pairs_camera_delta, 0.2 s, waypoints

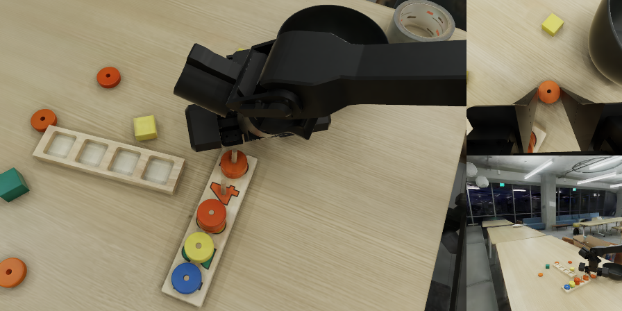R 28 -48 620, -8 1 100, 98 -17 8, 33. Camera 549, -1 -45 -89

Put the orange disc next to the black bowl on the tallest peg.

position x=+0 y=-4 z=-9 rotation rx=+0.0 ry=-0.1 rz=-0.3 grip=-6
